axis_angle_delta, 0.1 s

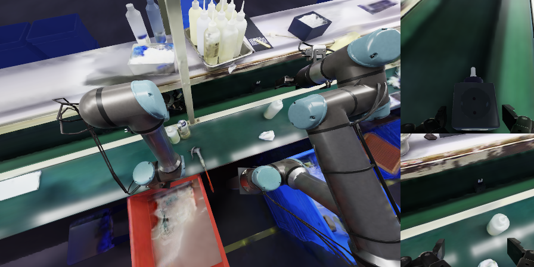R 377 -359 424, 49 1 -87, 2 -100 1, 87. L 538 167 39, 34 -45 -83, -80 -60 0, 80. Camera -67 4 873, 41 4 -91, 4 -100 -2

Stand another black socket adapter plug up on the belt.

left position: -1.0 1.3 1.7; rotation: -0.78 -0.62 -0.09 5.3; gripper: 8.0
